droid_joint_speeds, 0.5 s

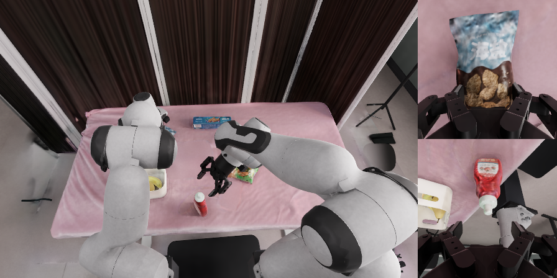R joints 26 -17 -4 -155 52 119 4, 272 15 218, -34 62 -70, -88 -48 0, 78. L joints -21 35 22 -111 -22 142 11, 615 258 46, 0 0 -100, -66 -75 1, 68. Camera -124 1 1102, 57 -1 -82, -5 -100 -2

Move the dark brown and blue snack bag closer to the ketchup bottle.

[0.00, 0.00, 0.00, 0.00, 0.00, 0.00, 0.00, 0.08, -0.21, -0.08, -0.03, -0.15, 0.02, 0.08, -0.22, 0.20]
